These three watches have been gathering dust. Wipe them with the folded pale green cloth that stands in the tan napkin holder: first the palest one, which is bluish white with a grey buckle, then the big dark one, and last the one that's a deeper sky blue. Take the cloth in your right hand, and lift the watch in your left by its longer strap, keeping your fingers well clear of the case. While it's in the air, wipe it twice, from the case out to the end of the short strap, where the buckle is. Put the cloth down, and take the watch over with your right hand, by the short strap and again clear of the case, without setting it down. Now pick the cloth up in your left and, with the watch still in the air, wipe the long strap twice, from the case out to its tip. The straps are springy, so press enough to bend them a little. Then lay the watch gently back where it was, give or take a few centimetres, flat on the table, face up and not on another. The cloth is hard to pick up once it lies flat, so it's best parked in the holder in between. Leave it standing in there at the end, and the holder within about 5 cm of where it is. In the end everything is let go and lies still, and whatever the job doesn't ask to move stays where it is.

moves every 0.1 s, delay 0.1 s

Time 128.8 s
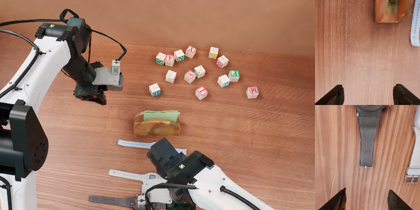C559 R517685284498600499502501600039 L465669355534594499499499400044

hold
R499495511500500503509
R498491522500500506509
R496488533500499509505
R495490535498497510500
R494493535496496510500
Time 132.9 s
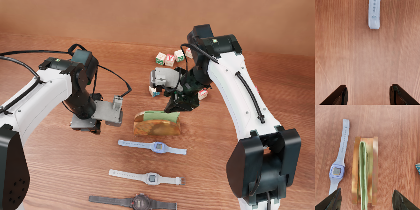C559 R509663345448585498499501600048 L461677335517599497495498400037

R500502499
R501502499
R501502499
R500502499
hold
R501502499
R501502499
R503514494498501499500
R506525489497502499500
R499526491
R491513498
R487500504505501500500
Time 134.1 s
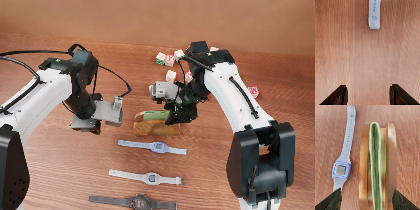C559 R509676342449586492499508600048 L461677335517599498495498400037

R487498502505500500500
R489495500504500500500
R493492499
R495489500503501500460
R495489500503500500460
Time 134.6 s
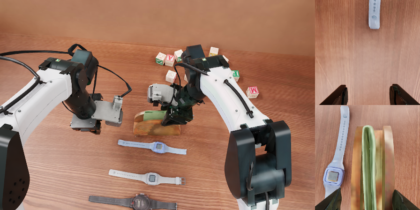C559 R507679343449586495500506600037 L461677335517599498495498400037

R496488499502500499475
R496487501503500500493
R497487502504500500500
R499488503503500500500
R500491502
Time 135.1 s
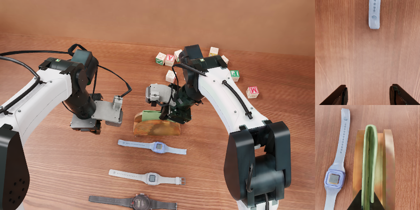C559 R506678343449586495500505600005 L461677335517599498495498400037

R500484505504500500496
R499473509507500501496
R498461508508500502496
R498453506509500502496
R498454501508500501496
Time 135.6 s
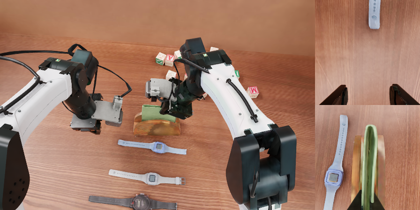C559 R506670344449586500500500600005 L461677335517599498495498400037

R498458499507500501496
R498461496508500500496
R499462496508500500497
R505468490504503502496
R509474487501506504497
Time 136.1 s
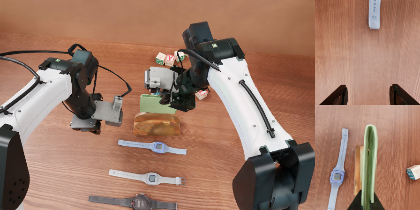C559 R505653342448585508500490600005 L461677335517599498495498400037

R514482483495510509497
R516488481491513513496
R519491482488516517497
R519491480486517519496
R517488477486517521497
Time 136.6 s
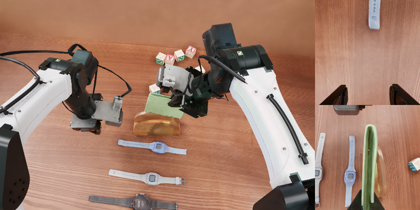C559 R511645335441579513515495599005 L461677335517599498495498400037

R517486477486517522497
R516486476485517523497 L504501499500500501500
R516486477485517523497 L507502499500500502500
R516486477485517523497 L517507497500501505500
R516486477485516523497 L524511495500500508500
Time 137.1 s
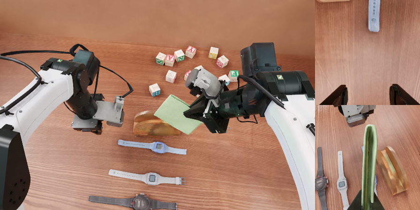C559 R521638324426565519539517591005 L464677334517599498493499400037

R515486479486515522497 L527515495500500510500
R513488483488513520497 L523518496499498511500
R510491486489511517497 L517520498498497511500
R506495492492507513497 L507518502498496509500
R505497494493506511497 L506514505500496508500
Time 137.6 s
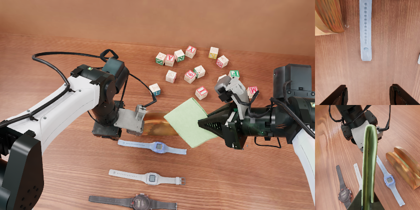C559 R526633316419552526549536579005 L475681330509600497489498401037

R506498495494505510497 L507511507501497507500
R507499495494505510497 L509511507501498507500
R506499496494505509497 L509511507501499506500
R505499496495504509497 L507510507501498506500
R505499496495504508497 L507510508501498506500
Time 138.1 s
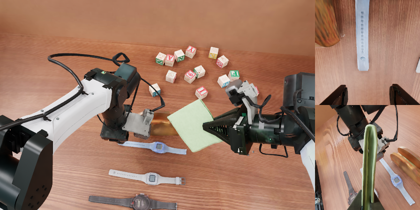C559 R528631314417548529551544574005 L478682329505600497490498401037

R506499497495504508497 L507510508501498506500
R506500497496503508497 L506510507501498506500
R504502499496502506497 L503509507501498505500
R502503500497501505497 L501508508501498505500
R502503500497501504497 L500507508500499504500
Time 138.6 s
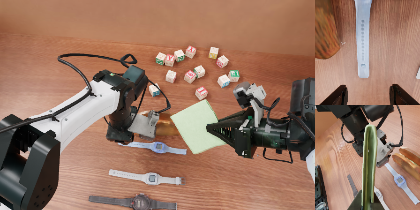C559 R530630313416545531552547571005 L481683329502600498490498400037

R502503500497501504497 L500507508500499504500
R502503501498500504497 L499507507500499504500
R501503501498500503497 L499508506500499504500
R501503501 L498507504500499503500
R501504501 L499504502
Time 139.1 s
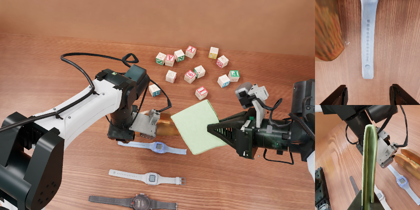C559 R530629312415543531551549570005 L481684331500600498491498400037

R501504502
R500505502
R500503501
hold
hold
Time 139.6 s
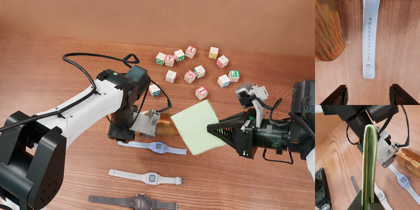C559 R530630313415542531550551570005 L480685331499600499492498400037

hold
L499510497499500501500
L497519493497500501500
L496528491497500502500
L493531486496500502500
L493529486496500502500
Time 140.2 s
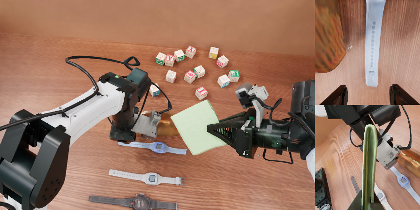C559 R530630313415542531550551570005 L481689332499600499492499400037

L494524487496500502500
L495520488496500502500
L495515489497500502500
L496513492
L497513495499499501500
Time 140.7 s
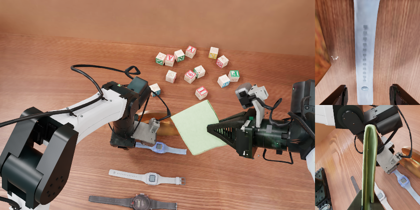C559 R530630313415542530550551569005 L480696330499600498491498400037

L497514496
L496514495499500500500
L496515495
L496513494
L495510493
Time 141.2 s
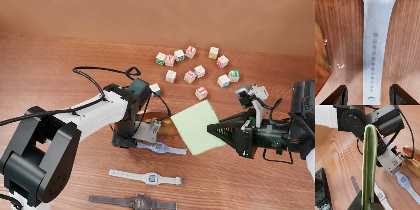C559 R530630313415542530550551570005 L481698332500600500492500400037

L495508492
L495507493
L495507493
L495507493
L496505494
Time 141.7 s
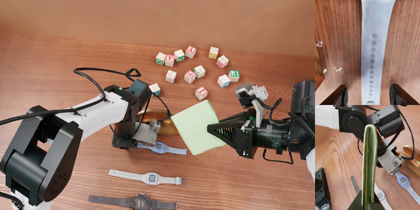C559 R530630313415543531551551570005 L481699331499600499492499400037

L497505494
L497505494
L497505494
L496505494
L496505494
L497505494
L497505494
L497505494
L496505494
L497505494499500501463
L497505494499500501463
L496505492497500501486
L496505492497500501486
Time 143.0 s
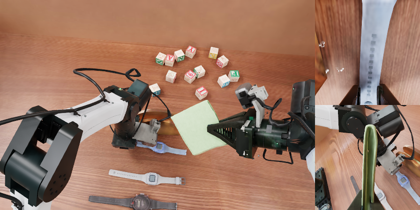C559 R530630313415543531551551570005 L481699332500600501492501400015

L496505492497500501486
L496498492497500499490
L496491491497500497490
L498476491496501492490
L499461493496500488490
L502462499499500488490
L507453505502501485490
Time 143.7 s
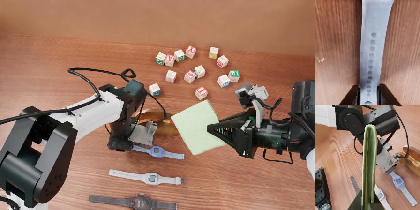C559 R530630313415543531551551570005 L479697328503600494493494400015

L508447505502501483490
L508452507503501485490
R498502500499501502497 L511445511507501482490
R497503501498502503497 L511440508508501481490
R492508501495506506497 L509434502510501479490
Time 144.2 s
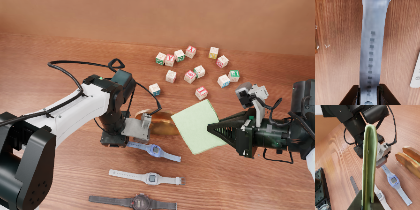C559 R530630314415542532551549570005 L479685326517598490493491401015

R487513498490508510496 L509431500512501478490
R487511491487507509496 L508447498510502483490
R487509490484507510497 L506457491509502484490
R488509493487507510497 L504464487508502485490
R487511493487507510497 L503461487510502485490
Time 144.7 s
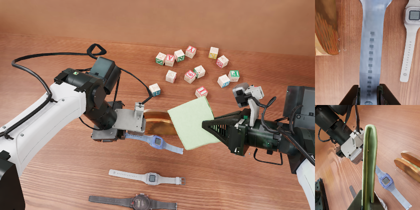C559 R527633316415538537553555565005 L480670325532595499492502400015

R490510491487505508497 L504464494510501487490
R491509491488505507496 L504468495509501488490
R493509493491505506497 L504473495507501490490
R493509493492504505497 L503473494507501490490
R494509493492504504496 L503472495508501490490
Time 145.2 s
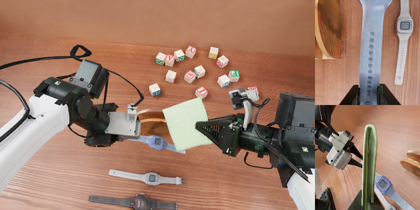C559 R524634316414533539551564557005 L480663321542591506493510401015

R494509493493504504497 L503473496508501491490
R494508493494503503496 L503474496507501492490
R495508493494503503496 L503475496507501492490
R495508494494503503496 L503476496507501492490
R496508494495503502497 L502478497506501492490
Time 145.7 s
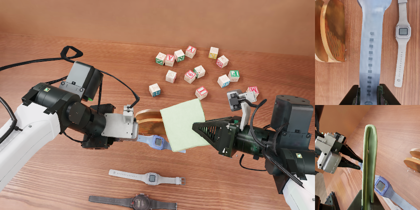C559 R523636316414532541550569552005 L480658319547587511493517402015

R496507494496502502496 L502480499505501493490
R497506494497502501496 L502483500504501494490
R498506494497501500496 L502484500504501495490
R498505493 L502484500505501495490
R498505494 L502484500505501495490
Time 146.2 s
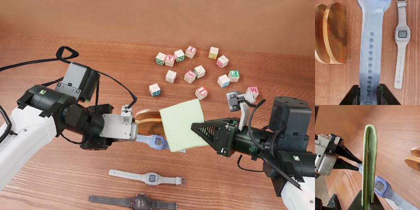C559 R523636316415532541550571549005 L480657319549586512494518402015

R498505494 L502486500504501496490
R499504497 L502492500502501498490
R500502499 L501496500
L500497501
L500498501
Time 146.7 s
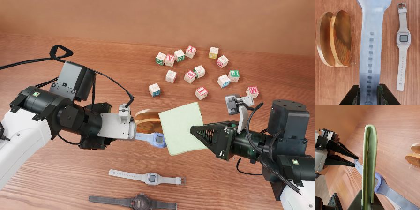C559 R522637315415533541551572548005 L480654318552584514493521402015

L500498501
L500498501
L500498501
L500498501
L500498501
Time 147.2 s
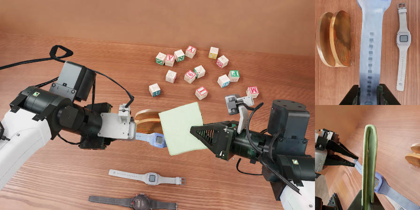C559 R522637315415533541551572548005 L480654318552584514493521402015

L500498501
L500498501
L500498501
L500498501
L500498501
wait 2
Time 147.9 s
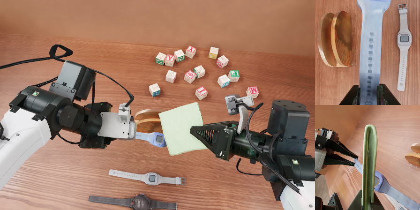C559 R522637315415533541551572548005 L481653319552584515493522403015

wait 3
R496507501
R493514502
R489528504
R488538506
R498541506495502500496
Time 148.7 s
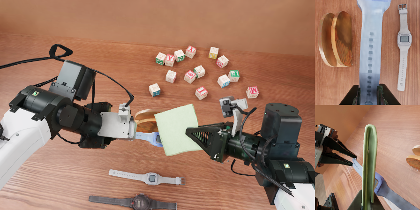C559 R518642315414530541549569553005 L481653319552584515493522403015

R509540505493502500496
R514534506496502500496
R516531506
R516531504
R516530503
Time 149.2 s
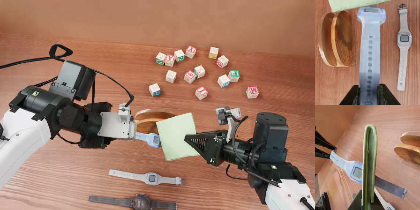C559 R521654317415533541551572547005 L480653319552584515493522403015

R518528503
R518527503
R520526503502498501496
R521527502503498501497
R527513498503498501496
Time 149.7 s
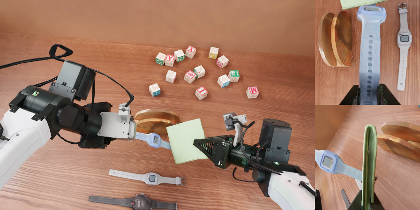C559 R529665319416534542551573545005 L480653319552584515493522403015

R532499493503497501497
R537471494508497500497
R540451498516496498496
R524438500520496497496
R508433502524495495496
